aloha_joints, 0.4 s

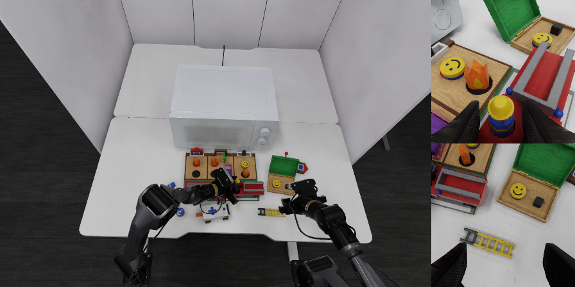R joints 16 50 -36 -2 46 2, 222 -247 192, 52 15 -84, 27 -96 0, 67. L joints -43 121 -52 26 -36 -12, 334 -59 67, 46 -74 -49, -85 -53 0, 36. Camera -93 47 1073, 52 -1 -85, 2 -100 2
[-0.746, 2.109, -0.907, 0.455, -0.630, -0.212, 0.36, 0.279, 0.877, -0.625, -0.034, 0.795, 0.027, 0.67]

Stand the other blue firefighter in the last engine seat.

[-0.739, 2.048, -0.852, 0.450, -0.627, -0.217, 0.37, 0.279, 0.877, -0.625, -0.034, 0.795, 0.027, 0.68]
